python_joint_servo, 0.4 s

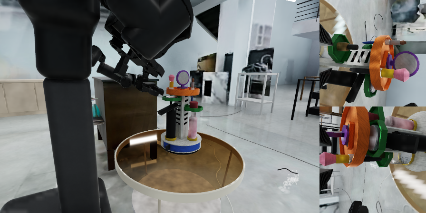R joints -34 -39 69 -144 98 -27 89, 340 -13 368, 79 19 -58, -24 97 -1, 34. L joints -22 48 -44 -71 39 -22 -58, 433 161 251, 19 -95 -26, -98 -20 0, 34. Camera -2 -698 377, 44 87 -21, 89 -45 1
right.servo_j([-0.593, -0.683, 1.198, -2.510, 1.715, -0.466, 1.556])
right.gripper.move(0.034)
left.servo_j([-0.376, 0.837, -0.775, -1.239, 0.676, -0.380, -1.018])
left.gripper.move(0.034)

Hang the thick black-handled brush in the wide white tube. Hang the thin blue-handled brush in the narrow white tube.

right.servo_j([-0.590, -0.686, 1.196, -2.539, 1.712, -0.468, 1.571])
